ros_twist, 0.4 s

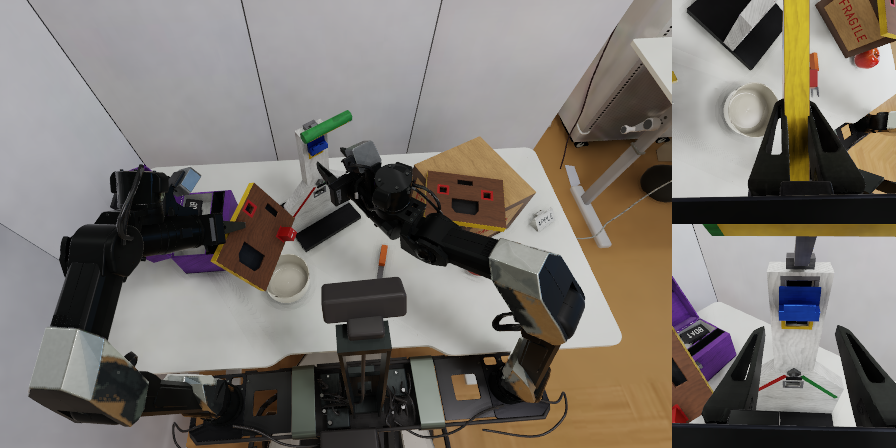R 372 40 309, 84 54 -8, 54 -84 1, 56. L 259 225 271, 47 -61 -64, -31 -79 53, 16. Camera -85 49 829, 52 -1 -86, -5 -100 -2

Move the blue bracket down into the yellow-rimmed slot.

right_twist: {linear: {x: 0.001, y: 0.002, z: 0.000}, angular: {x: 0.00, y: 0.01, z: 0.00}}
right_gripper: {position: 0.056}
left_twist: {linear: {x: 0.000, y: 0.000, z: 0.000}, angular: {x: 0.00, y: 0.00, z: 0.00}}
left_gripper: {position: 0.000}
